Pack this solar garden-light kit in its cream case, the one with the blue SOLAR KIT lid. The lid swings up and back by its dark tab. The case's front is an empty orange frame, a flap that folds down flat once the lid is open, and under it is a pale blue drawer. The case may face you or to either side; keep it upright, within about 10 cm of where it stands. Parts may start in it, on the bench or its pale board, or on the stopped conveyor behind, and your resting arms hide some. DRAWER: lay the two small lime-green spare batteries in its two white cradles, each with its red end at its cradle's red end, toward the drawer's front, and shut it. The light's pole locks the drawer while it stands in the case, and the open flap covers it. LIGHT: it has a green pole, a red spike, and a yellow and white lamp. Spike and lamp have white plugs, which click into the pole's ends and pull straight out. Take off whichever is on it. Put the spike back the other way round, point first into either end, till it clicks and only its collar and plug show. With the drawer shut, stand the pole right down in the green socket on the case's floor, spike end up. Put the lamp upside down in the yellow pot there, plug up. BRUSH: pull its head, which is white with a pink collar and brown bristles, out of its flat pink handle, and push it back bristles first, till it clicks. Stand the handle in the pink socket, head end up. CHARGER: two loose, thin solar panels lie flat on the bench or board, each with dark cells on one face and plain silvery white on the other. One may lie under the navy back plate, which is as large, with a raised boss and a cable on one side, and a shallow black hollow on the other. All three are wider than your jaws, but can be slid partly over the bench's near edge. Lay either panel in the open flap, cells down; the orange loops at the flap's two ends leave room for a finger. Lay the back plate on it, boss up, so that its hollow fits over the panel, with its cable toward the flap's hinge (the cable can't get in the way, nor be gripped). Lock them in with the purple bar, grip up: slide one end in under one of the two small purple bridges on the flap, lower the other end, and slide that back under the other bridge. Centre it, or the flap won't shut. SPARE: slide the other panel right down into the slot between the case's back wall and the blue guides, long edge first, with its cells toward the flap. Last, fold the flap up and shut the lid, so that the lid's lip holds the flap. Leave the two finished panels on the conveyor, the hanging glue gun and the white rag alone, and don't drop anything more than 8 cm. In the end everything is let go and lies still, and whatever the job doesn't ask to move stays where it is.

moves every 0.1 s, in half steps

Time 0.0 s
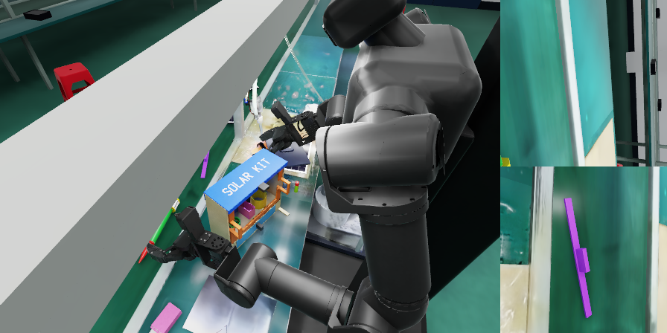C543 R498672459422560520525500597108e629619421 L428672369417526550552501585109e553629296

R528470481517500514460 L510494455499502487460
R559442461532500528460 L518488410497504476460
R588450435534498529460e610392504 L519480386493502475460
R590454436535500527460e585402529 L528480395494502474460e514450414
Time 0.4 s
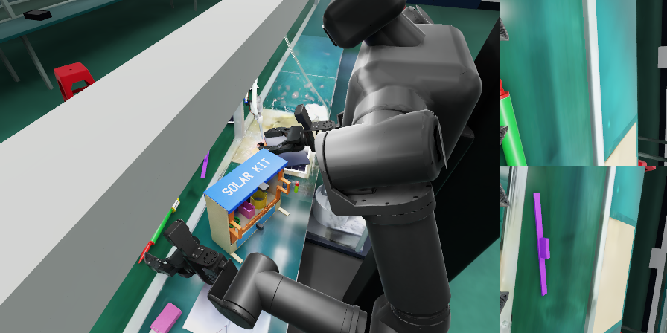C543 R506659455413538532529485595072e642607419 L432671356423539551553494584073e556625288

R586454434533498526460 L545478412493504478460e523446423
R581450435532496528460 L559478424488504482468
R576458434527492524460e527456521 L581480447487500484480
R571464430521488519466e521464532 L593474463485500487492
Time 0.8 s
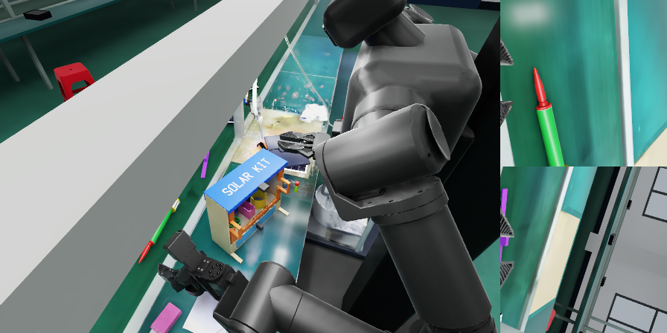C543 R523645441407507535531467589015e651594423 L446666340432554549553492584032e564613274

R560470420511478513479 L605476479485500487500
R554480413503472507493 L608478483485500490500
R547488406493464503500 L612482494485502490500
R541498397485458497500 L614486495485502490500
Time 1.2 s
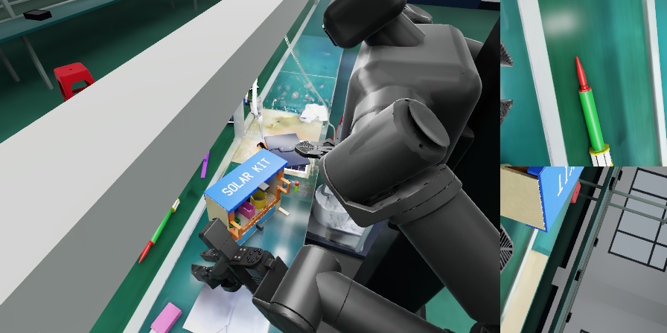C543 R532641425402500518517467593000e654588430 L465662337436563543553497585031e577602271

R532502396480454493500 L613486507487502491500
R526506398477454491500 L616492513487500494500
R517510404474456491500 L614496527490502493500
R510510407471456489500 L615504535493504490500e519416477
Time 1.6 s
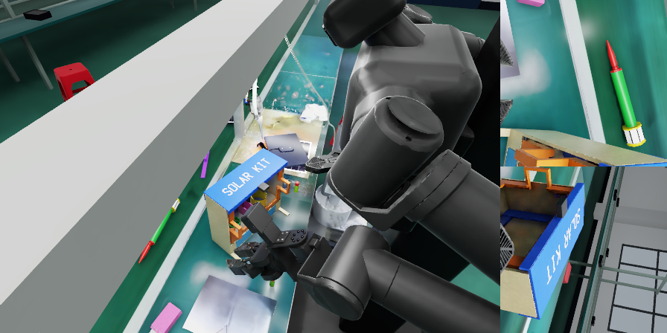C543 R537642402402507480480487597000e652586443 L489660340438570536554504584031e589584269

R502514411468456490500 L602510546496506495500e499440474
R498514413466458488500 L594520554500508497500
R477514429471470492500 L584536565502508497500
R457512443475480494500 L573542574506510499500
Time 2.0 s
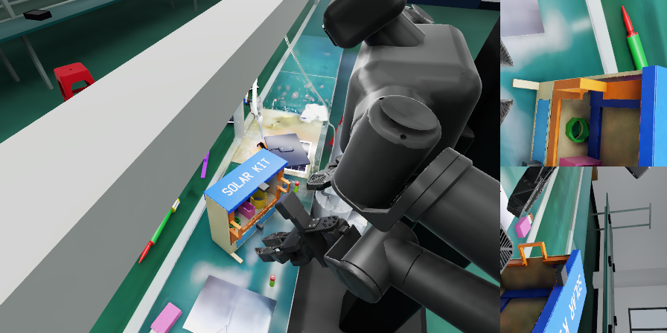C543 R535646386411507455455511589000e646593450 L505665350440571538558505581031e588580266

R423508467480498501500 L557548585509512501500
R397506486487512505500 L548554591512512504500
R433502494494510505500 L542556593513512506500
R477498498 L540558592511514505500
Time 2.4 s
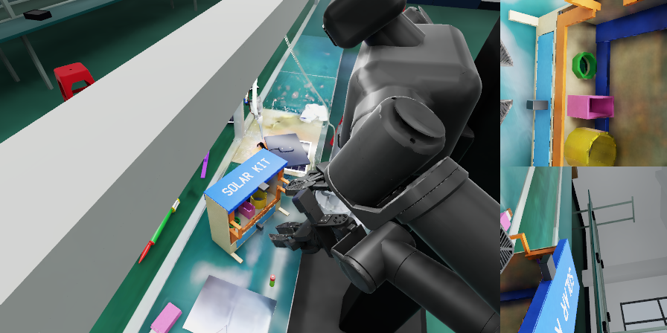C543 R521647383409501458459517589000e641604443 L515676368442566548565501576031e586591270

L524534556506508502500
L506510519
hold
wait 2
R480502498 L482512512505500506500
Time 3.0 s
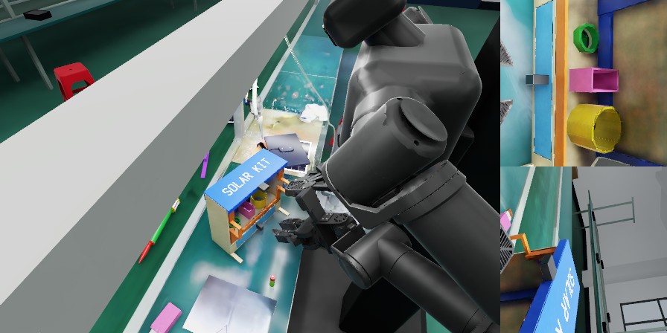C543 R520647383409502458458517589000e641605443 L517679373442563551566500575031e585596273

R457502494 L468526521509500511500
R449496493 L464534523509500511500
R451492490 L463532525509500509500
R458492487 L465528525504500505500
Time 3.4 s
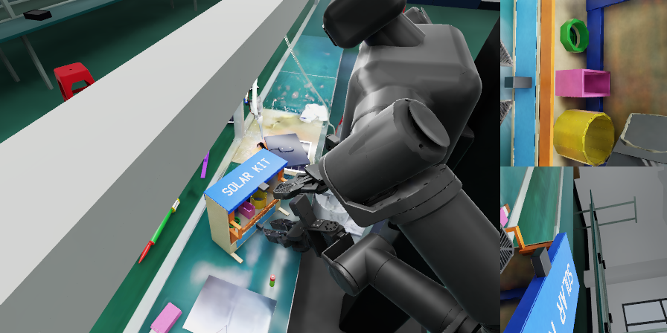C543 R512648381410502457458517589000e637609440 L510685378438556555566500575031e582604277

R462490485 L469524522
R477492491 L474522523
R491494499 L475522524
L484514516502500501476
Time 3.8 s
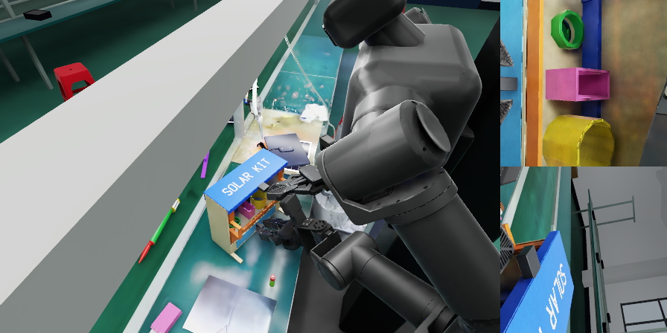C543 R508647379409501458459517589000e636612439 L504689382437556555566501575027e580610282

L494504505502500501476e488508499
L502502501500500500483e492502494
L500500500500500500495
L500500500500500500495
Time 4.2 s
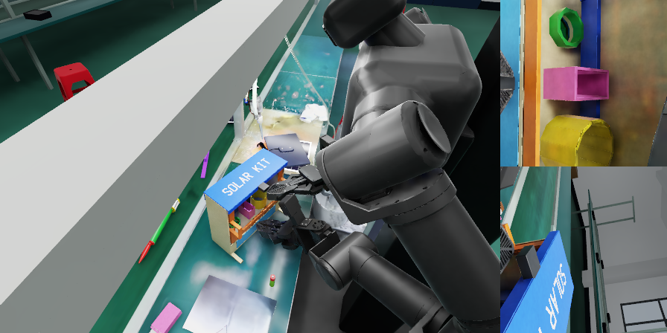C543 R508646379409501458458517589000e636612439 L504689383437555555566500575012e579611282

L500500500500500500495
R500488500498502499500
R499476502
R497462505499504502500
R491452509
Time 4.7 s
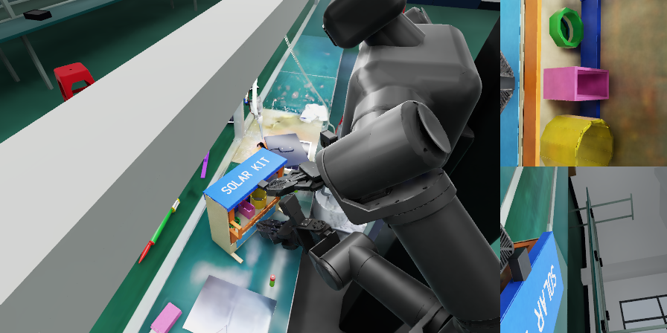C543 R507641380409501459460518590000e637610439 L504689383437555555566500575012e579611282

R485438514499506504500
R481428521498508506500 Le489502492
R472430529497508505500 Le487502491
R465434536498508503500
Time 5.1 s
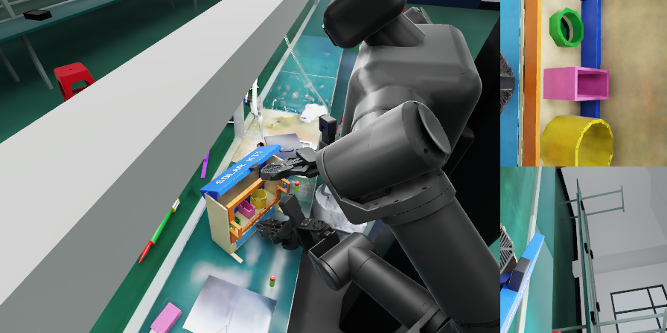C543 R502628384407499463463518591000e638609440 L504689383437555555566500575012e577611281

R454442544499508504500
R448448549500508507500
R442462554500508507500
R438472556500506507500
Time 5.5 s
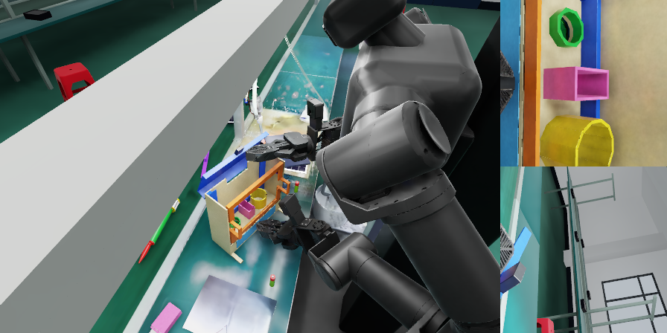C543 R492620393406496467467518593000e634613440 L504689383437555555566500575012e577611281

R437486558500506507500
R436496560501508506500
R437508558500508503500
R437510558499508504500
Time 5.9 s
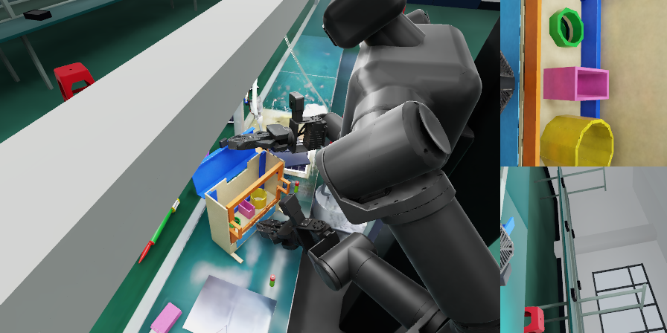C543 R479620404404492472471518594000e626619440 L504689383437555555566500575012e577611281

R474500526499506504500e484514484
R513486492e514494483
R549496490507500500500
R564512506514498498500
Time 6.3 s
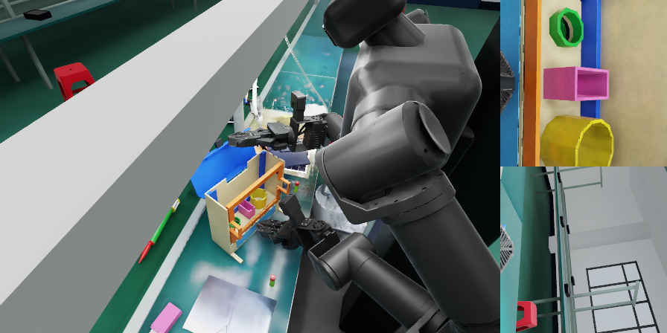C543 R483619405404491472471514595000e627618440 L504689383437555555566500575012e577611281

R539534508533496494500
R508542499551494494500
R495536497553490494500
R495530494552486493500
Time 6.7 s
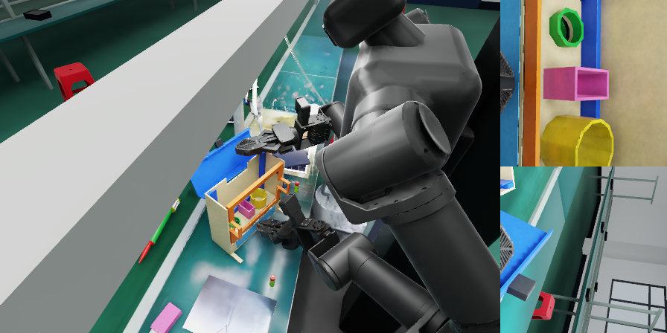C543 R486628405406507466466483592000e629614449 L504689383437555555566500575012e577611281

R499524492549480490500 Le492502494
R501520488544476487500 Le492502494
R501512488537470482500
R502504487532466479500
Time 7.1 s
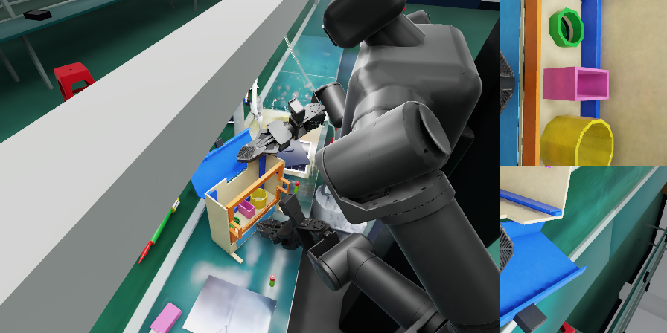C543 R487634402417531454445464575000e621612462 L504689383437555555566500575012e576611280

R501498491533466477500
R503496490532464476500
R501492488531460478500
R497494490529460479500
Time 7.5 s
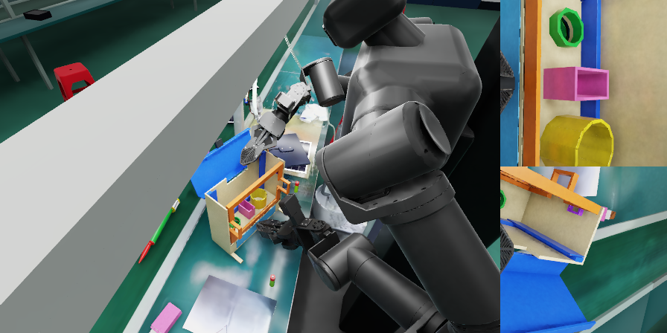C543 R489636399441558443419465548000e601611474 L504689383437555555566500575012e576611280

R497496490529460479500
R497500490529458479500
R496502492528456481500
R496504492526456481500
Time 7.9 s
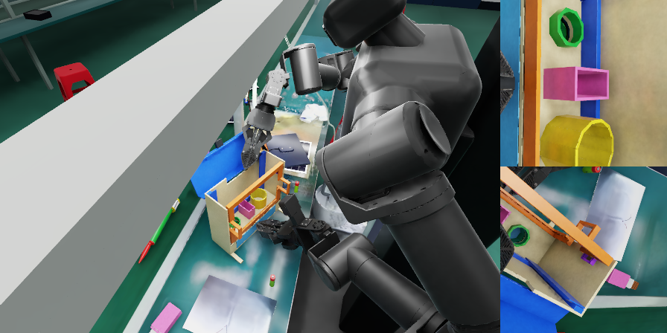C543 R492637397468575442405473517000e579607481 L504689383437555555566500575012e576611280

R497504490524456483500
R497506490524454483500
R498510489524454483500
R498514489524456483500
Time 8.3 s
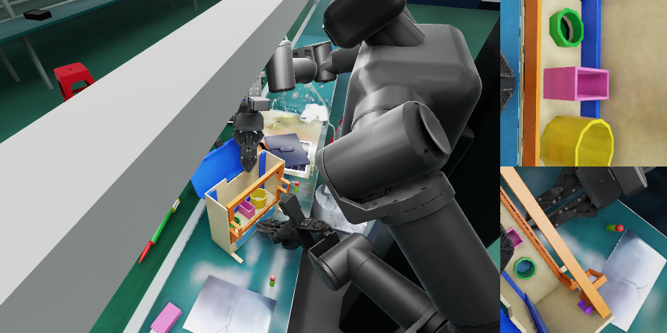C543 R494640394503588452403490477000e556599480 L504689383437555555566500575012e576611280

R499524487524454490500
R499534487524454497500
R502548487524454507500
R500558486524454515500e449468481
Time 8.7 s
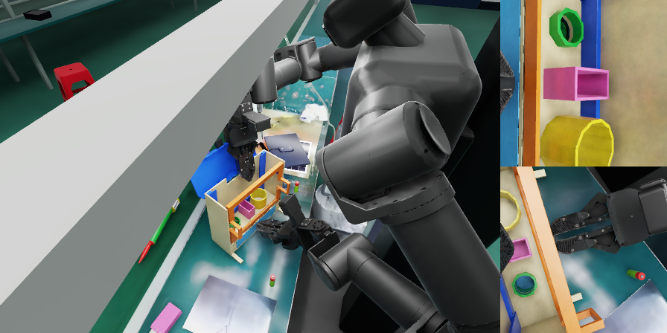C543 R494646392514594469414496449000e544595476 L504689383437555555566500575012e576611280

R505566486523456516500e456468483
R503568490523460519500
R505570489516472512500
R508570489508482506500
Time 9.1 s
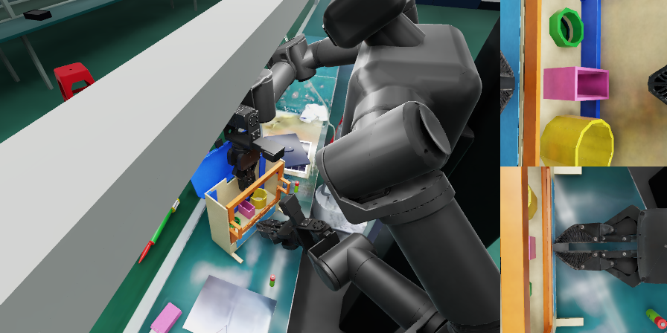C543 R494661389509599487433497426000e537592471 L504689383437555555566500575012e576611280

R507572493503492502500
R511574491
R509546494
R505516496
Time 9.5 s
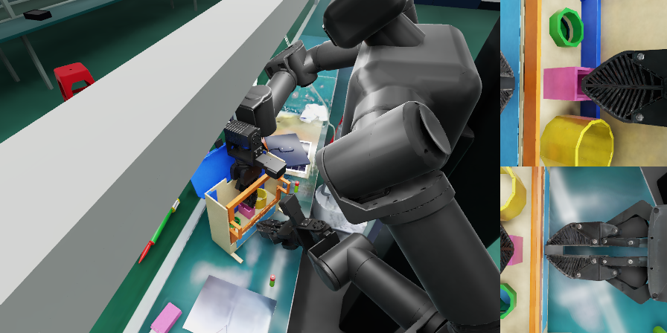C543 R496672388509599489435497424000e537596469 L504689383437555555566500575012e576611280

hold
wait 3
R500506497
R500514497
R502520497
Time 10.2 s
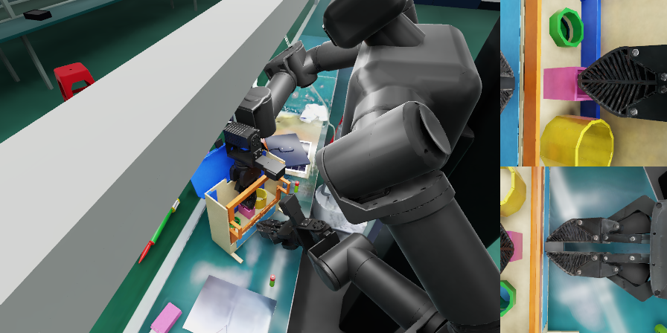C543 R495673387509599488435497424000e537596469 L504689383437555555566500575012e576611280

R505522496
R504516498
R508520499e502506497
R507518500
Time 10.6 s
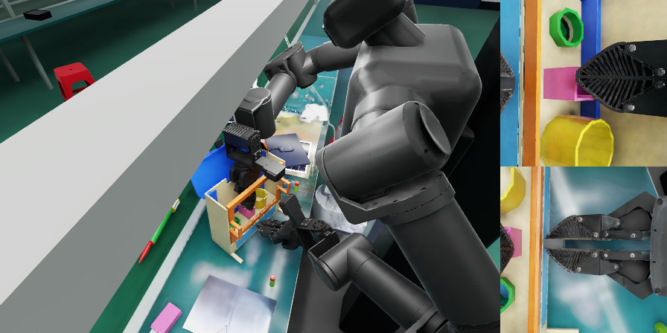C543 R495673387508599488435496424000e537596468 L504689383437555555566500575012e576611280

R509520501
R509514501
R512530504e502508497
R512524501
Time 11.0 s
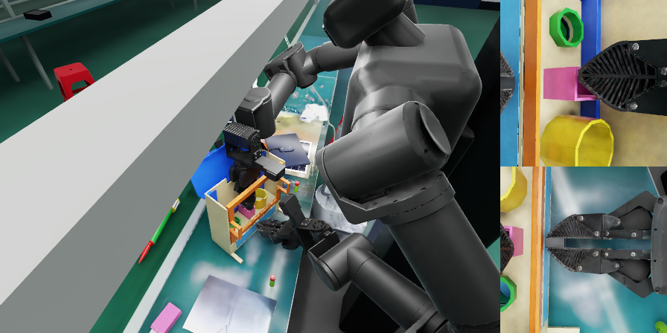C543 R494673387507599488435496424000e537596468 L504689383437555555566500575012e576611280

R512532501
R512526501
R500500500500500500500
R500500500
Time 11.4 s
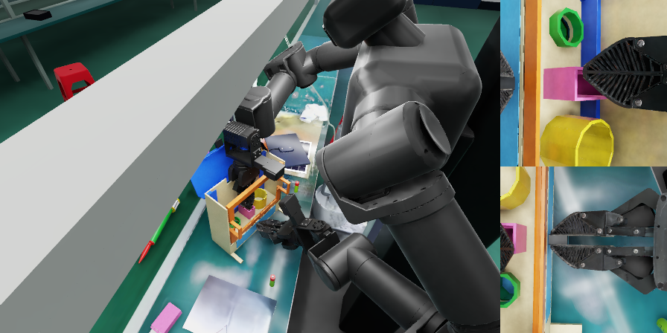C543 R494672387506599488435495424000e537596468 L504689383437555555566500575012e576611280

R504514501
R504510501
R503502500
hold
R503508500
R504512501
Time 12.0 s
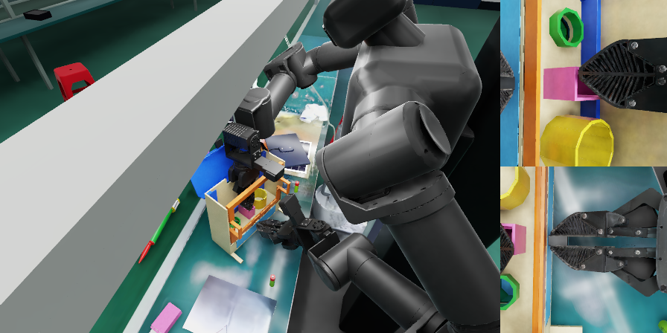C543 R494673387507599488435495424000e537597468 L504689383437555555566500575012e576611280

R503512500 L514500488
R503512500 L527500475
R504512501 L536500469
R504512501 L536500469
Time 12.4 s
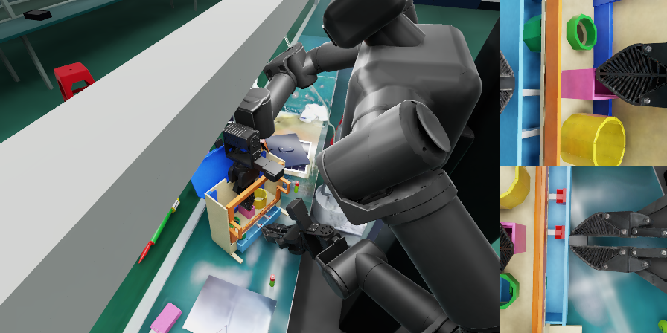C543 R493673387507599488436495424000e537597468 L509689378437555555566500575012e577608277

R504510501 L532500472
R504510501 L527500475
R504512501 L523500482
R504512501 L513500489
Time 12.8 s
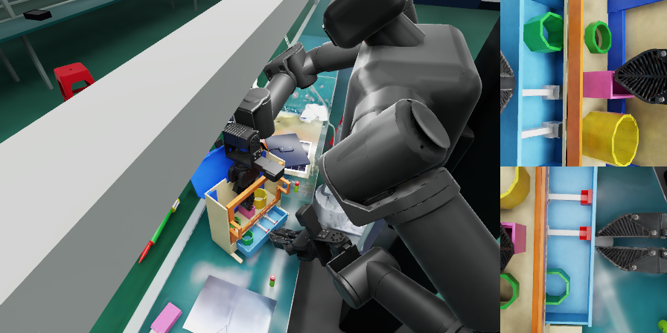C543 R493673387507599488436495424000e537597468 L514689374437555555566500575012e578604274

R504510501 L511500491
R504510501 L511500491
R504512501 L513500489
R504512501 L513500489
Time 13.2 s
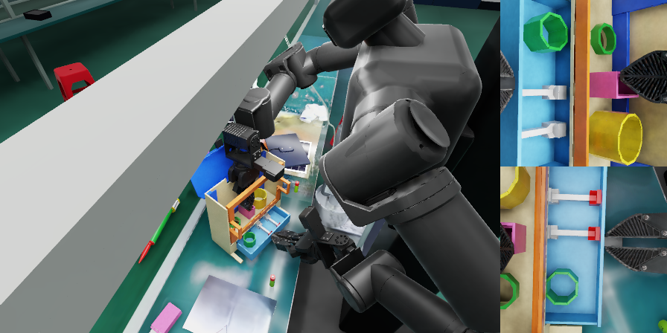C543 R493673387507599488436495424000e537597468 L516689372437555555566500575012e579602273

R504510501 L513500489
R504510501 L513500489
R504512501 L507500493
R504512501
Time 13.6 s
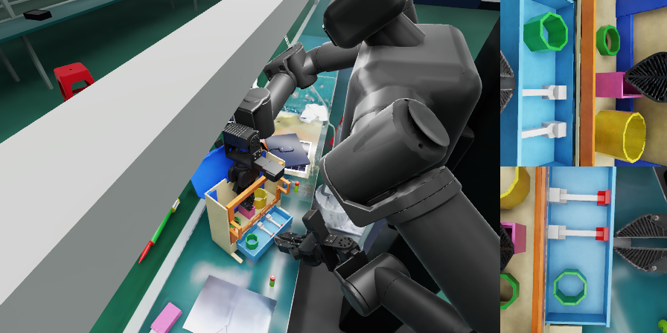C543 R493673387507599488436495424000e537597468 L518690371437555555566500575012e579601272

R504510501
R504510501
R504512501
R504512501
R504510501
R504510501
R504512501 L503500500500502500518
R503512502 L503500500500502500518
R504510501 L501500498500500500515
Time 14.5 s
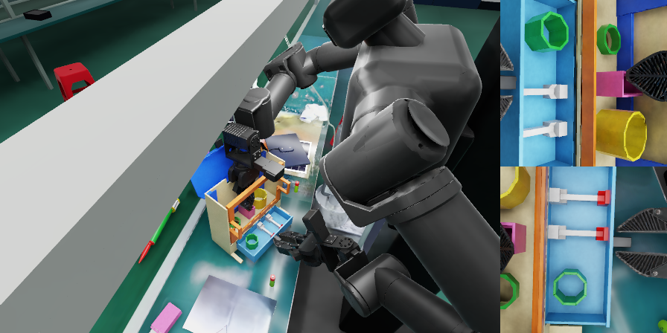C543 R493673387507599488436495424000e537597468 L518690370438555555566500575024e579601272

R504510501 L500500500500500500506
R504512501
R504512501
R504510501
R504510501
R503486502 L518484481
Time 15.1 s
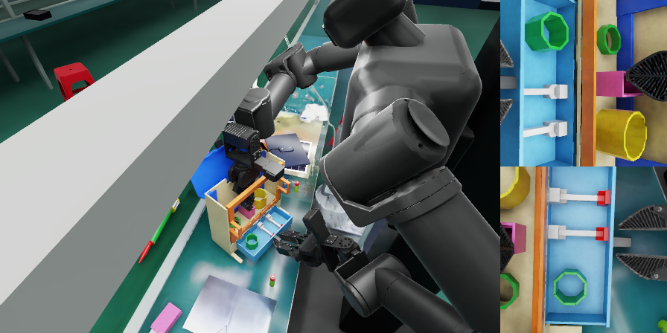C543 R494673387507599488436495424000e537596468 L518689370437555555566501575029e579600271

R503460502 L537466465
R500426507500502500500 L543476432508496503521
R491406513496502502500 L533492408515492506521
R502400528481514506540 L521512385508484503515
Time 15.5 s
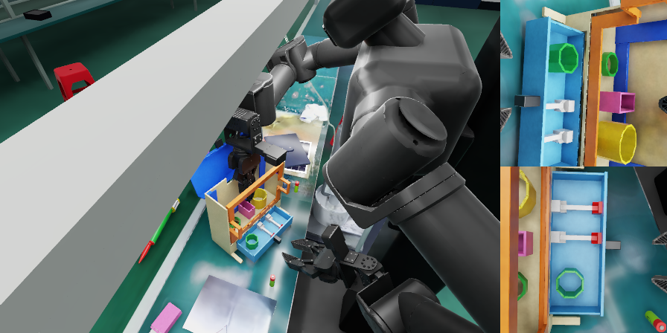C543 R494659388507598484434492425003e539592473 L524684356433549556563497578046e579592265

R513398544466526510540 L507508380504476501506
R523400553460532511540 L478510393503484510500
R525400555459532510524 L452518405501494520500
R532408555460532508512 L458514445500498514500
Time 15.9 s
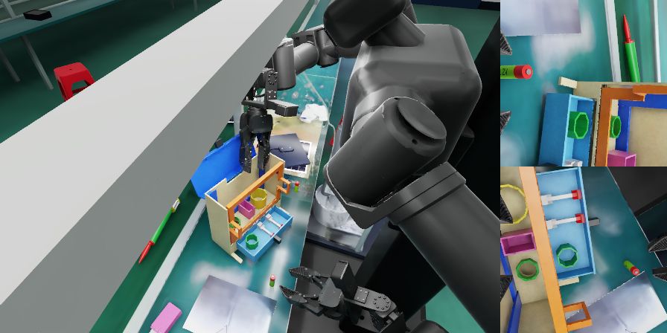C543 R499638397494589456421469447047e563586490 L519686336424542550555500584050e578591264

R536416557461534507505 L483508483
R554446558464534499500 L499498502
R569470561466534493500
R588502560469532485500
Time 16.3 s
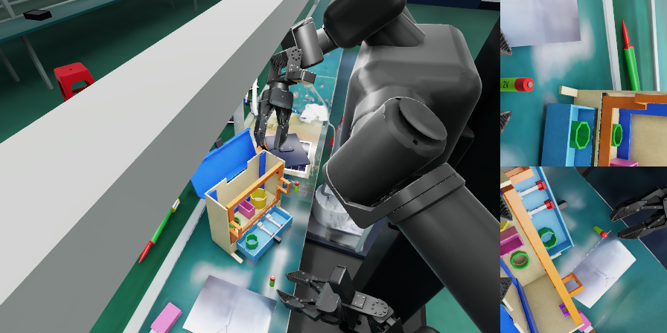C543 R510627407481573435412458478049e593570497 L518687335424541550555500584050e577592264

R596526561471532479500
R597550554473530476500
R589568554476528475500
R584580545476522475500
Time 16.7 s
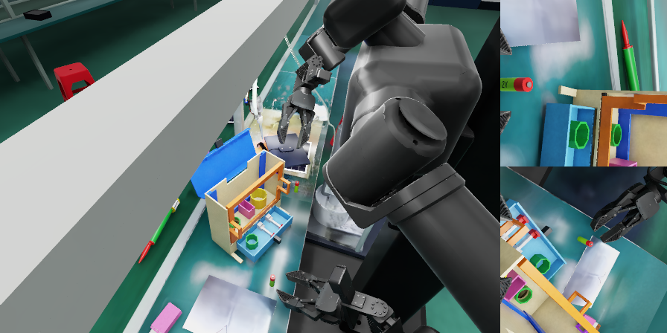C543 R527636417477562425405469504049e610554495 L518687335424541550555500584050e577592264

R578588543479520475500
R561596538479518478500
R551600536478514482500
R536606533477510484500
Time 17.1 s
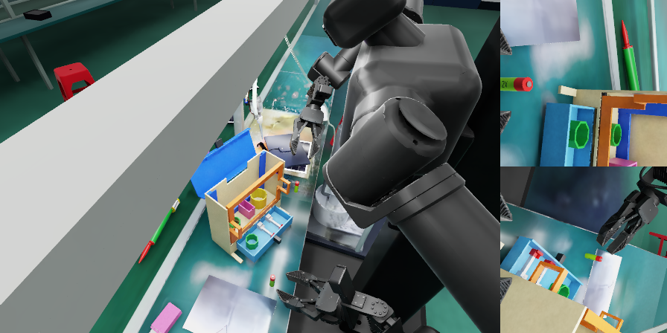C543 R538654425475552418403483518049e609562495 L518687335424541550555500584050e577592264

R524610532476508485500
R514612529476506488500
R512616531478504489500
R511618530478504489500e465650446
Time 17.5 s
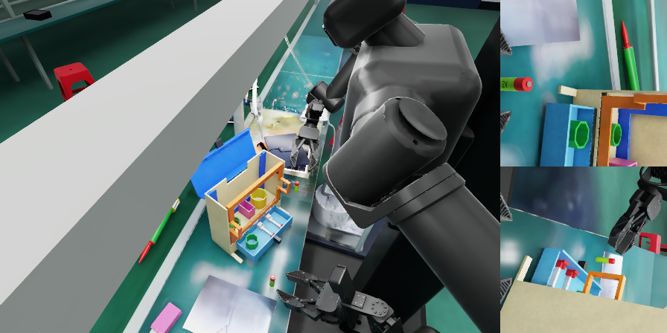C543 R541675432476539411403494523049e601586492 L518687335424541550555500584050e577592264

R511620530478504487500e462662419
R506574516489506492500
R502530504
R497500505
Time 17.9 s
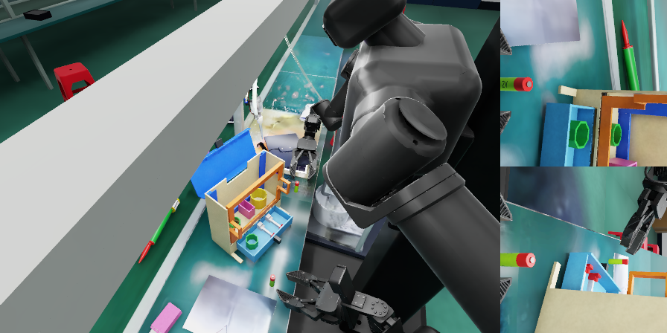C543 R542688434476533409403501525049e596604483 L518687335424541550555500584050e577592264

hold
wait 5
R494506488494500501500
R489512477490500503500
R490514469490498503500
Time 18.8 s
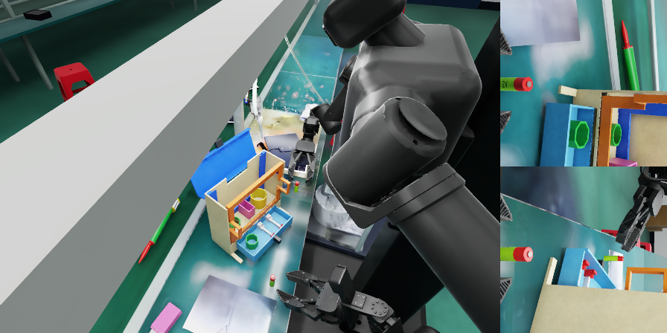C543 R540689432475529408403500526049e595608480 L518687335424541550555500584050e577592264

R493510478494500501500
R494508484
R497506483
R498504482
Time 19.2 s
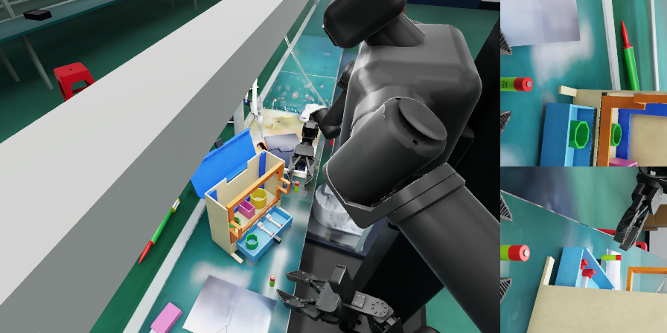C543 R539690429475528407403500526049e594610478 L518687335424541550555500584050e577592264

R498504482
R498504482
R498504482
R499502487
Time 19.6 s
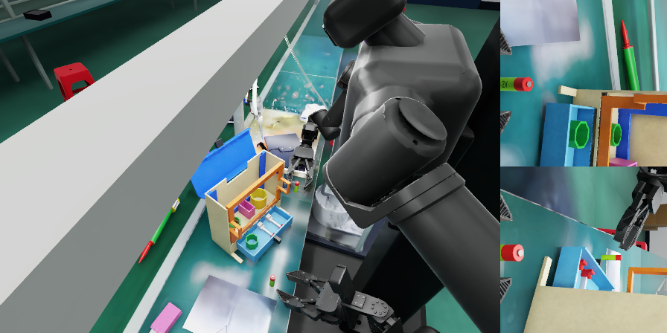C543 R538691426475528407403500526049e594611478 L518687335424541550555500584050e577592264

R502502494
R502500497
R502500497
R502500497
R502500497
R502500497
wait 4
R500500500500500500460
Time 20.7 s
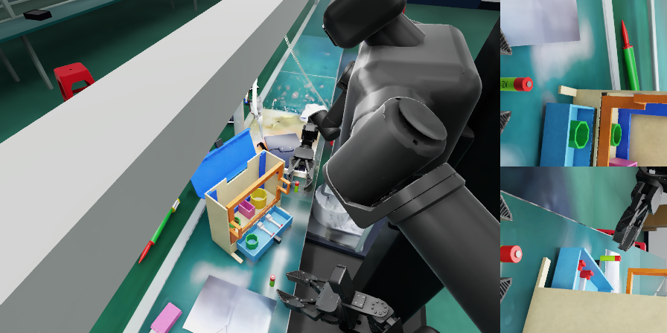C543 R538691426475527407403500526049e594611477 L518687335424541550555500584050e577592264

R500500500500500500460
R500500500500500500466
R500500500500500500484
R500500500500500500493
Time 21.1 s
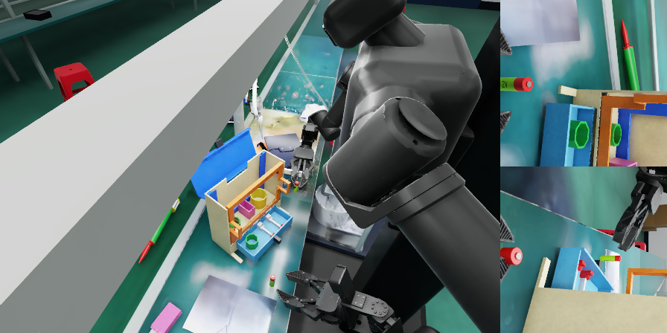C543 R539691426475527407403500526014e594610478 L518687335424541550555500584050e577592264

R500500500500500500493
R500500500500500500493
R500470500
R500440500
R505418511502498511490
R511410513505498521490
